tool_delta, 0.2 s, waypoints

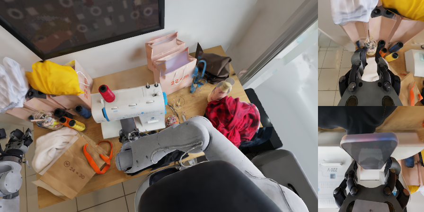R -157 903 152, -14 79 60, -97 -1 -22, 83. L -609 743 124, -25 49 84, 96 -1 29, 21. Camera 1015, 0 95 32, 100 0 0

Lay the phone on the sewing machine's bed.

R497501505501500499459 L500500500500500500501
